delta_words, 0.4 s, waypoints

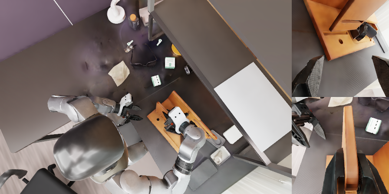R 83 697 51, -56 60 57, 75 7 66, 9. L -27 798 53, 91 36 -19, 11 -65 -75, 61. Camera 875, 0 99 17, 100 0 0

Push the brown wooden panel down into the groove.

R right 1 down 11 near 2 tipaway 1 close 9 L right 1 up 1 away 1 tipaway 0 open 1
